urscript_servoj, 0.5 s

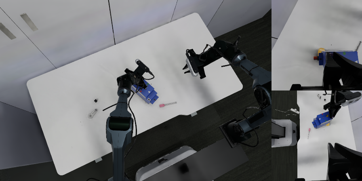R joints -2 100 -66 34 56 -110, 352 -210 267, 12 45 -88, 99 -2 12, 16. L joints -29 141 -103 -29 35 62, 452 -15 125, 19 -45 -87, -93 -38 0, 14. Camera 132 192 1229, 23 -13 -96, -43 -90 2
servoj([-0.0401, 1.7441, -1.1550, 0.5914, 0.9838, -1.9227]) # right
rq_move(215) # right
servoj([-0.5027, 2.4551, -1.7930, -0.5141, 0.6129, 1.0739]) # left
rq_move(219) # left

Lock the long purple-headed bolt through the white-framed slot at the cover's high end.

rq_move(213) # right
servoj([-0.5245, 2.4267, -1.7088, -0.4976, 0.4952, 0.9328]) # left
rq_move(255) # left
